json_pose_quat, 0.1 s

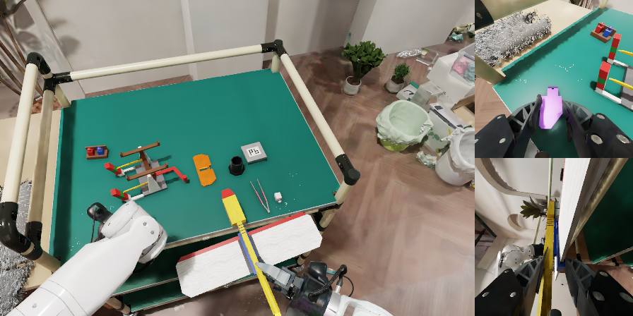R 366 -92 53, 71 71 -3, 4 -9 -100, 33. L 538 244 29, 44 43 -79, 69 -72 -1, 35. Camera 183 14 767, 56 -15 -82, -24 -97 1
{"right": {"position": [0.366, -0.092, 0.053], "rotation": [0.629, -0.676, 0.244, -0.296], "gripper": 0.033}, "left": {"position": [0.538, 0.244, 0.029], "rotation": [0.123, -0.878, -0.353, -0.298], "gripper": 0.035}}

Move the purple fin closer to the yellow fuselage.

{"right": {"position": [0.365, -0.092, 0.053], "gripper": 0.000}, "left": {"position": [0.543, 0.214, 0.032], "rotation": [0.111, -0.889, -0.323, -0.306], "gripper": 0.000}}
